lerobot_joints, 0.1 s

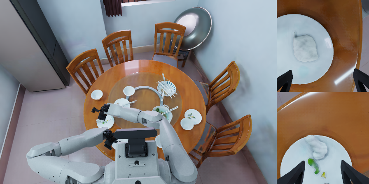R joints -63 4 96 55 -52 -45 18, 576 310 90, 9 42 -90, 97 -23 0, 55. L joints 46 64 -88 -121 -15 22 61, 316 181 96, -12 -17 -98, -82 57 0, 89. Camera -82 3 1459, 56 -3 -83, -6 -100 0
{"right_j1.pos": -63.1, "right_j2.pos": 3.9, "right_j3.pos": 96.0, "right_j4.pos": 54.5, "right_j5.pos": -51.8, "right_j6.pos": -44.8, "right_j7.pos": 18.5, "right_grip.pos": 61, "left_j1.pos": 46.1, "left_j2.pos": 64.4, "left_j3.pos": -88.1, "left_j4.pos": -121.3, "left_j5.pos": -15.0, "left_j6.pos": 22.0, "left_j7.pos": 61.4, "left_grip.pos": 98}

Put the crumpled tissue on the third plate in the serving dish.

{"right_j1.pos": -62.7, "right_j2.pos": 4.7, "right_j3.pos": 96.4, "right_j4.pos": 53.2, "right_j5.pos": -51.6, "right_j6.pos": -43.8, "right_j7.pos": 19.1, "right_grip.pos": 62, "left_j1.pos": 46.4, "left_j2.pos": 64.3, "left_j3.pos": -87.8, "left_j4.pos": -121.0, "left_j5.pos": -14.6, "left_j6.pos": 21.4, "left_j7.pos": 61.8, "left_grip.pos": 100}
